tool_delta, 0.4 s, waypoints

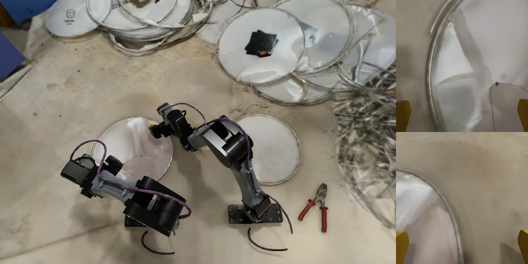R -149 926 535, -61 48 63, 75 9 66, 92. L -341 893 283, -19 86 47, 62 -26 74, 92. Camera 966, 1 89 46, 100 -1 0

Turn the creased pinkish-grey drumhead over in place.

R529483505502512502501 L500500500501500500501
